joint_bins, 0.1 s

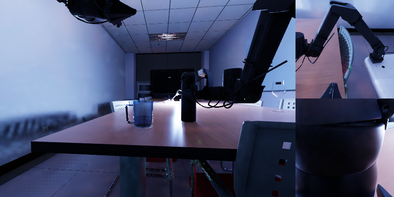R joints 0 133 73 65 -46 2, 567 -178 127, 69 72 3, 72 -69 -1, 86. L joints -16 108 117 -83 74 74, 312 47 345, -19 -95 -24, -98 20 1, 0. Camera -63 -7 118, 100 2 -2, 2 -100 0

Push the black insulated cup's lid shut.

126 126 124 130 126 128 255 128 128 128 128 128 128 0
